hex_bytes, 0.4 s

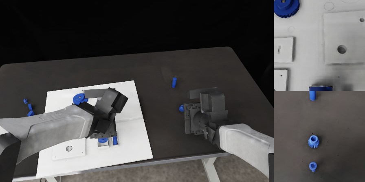R 200 658 444, -7 66 74, 99 -1 10, 49. L -122 646 407, -18 77 61, 98 10 16, 30. Camera 707, 0 73 68, 100 1 0

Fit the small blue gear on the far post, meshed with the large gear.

8777F37FB81187280C5707FF8017F9800800800FFF
